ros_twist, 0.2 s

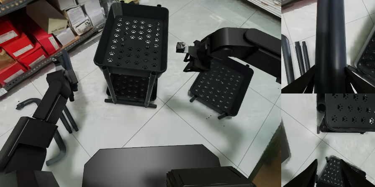R 467 -137 498, 23 28 -93, 97 -17 19, 42. L 537 411 298, 48 17 -86, 35 -94 1, 48. Camera 131 85 951, 43 -6 -90, -6 -100 4

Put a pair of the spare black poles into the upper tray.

right_twist: {linear: {x: 0.000, y: 0.000, z: 0.000}, angular: {x: 0.00, y: 0.00, z: 0.00}}
right_gripper: {position: 0.042}
left_twist: {linear: {x: 0.136, y: -0.052, z: 0.234}, angular: {x: 0.01, y: -0.02, z: -0.18}}
left_gripper: {position: 0.004}
